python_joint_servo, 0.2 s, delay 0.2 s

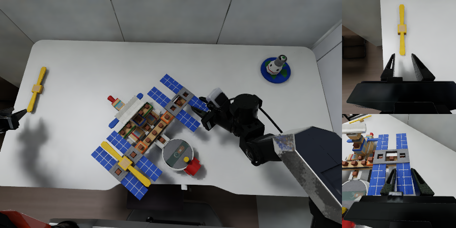R joints 23 126 -48 -54 23 -13, 419 -48 96, 55 69 -47, 79 -61 2, 36. L joints 45 123 -52 -20 -34 34, 360 564 62, 71 -2 -71, -2 -100 0, 41. Camera 178 23 690, 32 2 -95, 8 -100 0
right.servo_j([0.394, 2.201, -0.834, -0.937, 0.399, -0.233])
right.gripper.move(0.036)
left.servo_j([0.777, 2.153, -0.901, -0.354, -0.595, 0.598])
left.gripper.move(0.041)

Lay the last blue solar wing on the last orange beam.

right.servo_j([0.388, 2.184, -0.862, -0.865, 0.412, -0.240])
right.gripper.move(0.000)
left.gripper.move(0.042)
